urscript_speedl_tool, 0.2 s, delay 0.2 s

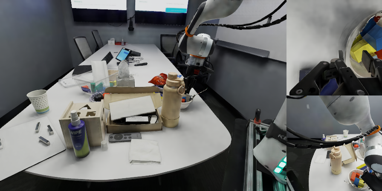R 283 376 819, -20 96 -21, -67 -29 -68, 38. Camera 447, 1 44 90, 100 -2 0

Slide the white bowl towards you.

speedl(in_tool([0.001, 0.003, -0.004, 0.01, 0.01, -0.01]), a=5)
rq_move(155)
